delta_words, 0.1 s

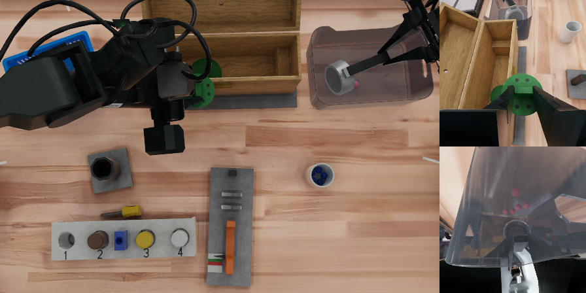R 280 782 236, -73 59 -34, 41 -1 -91, 16. L -40 714 162, 67 73 13, 9 10 -99, 22. Camera 858, 0 99 11, 100 0 0

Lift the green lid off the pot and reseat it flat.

R right 1 down 2 away 1 tipaway 0 close 16 L right 0 close 22
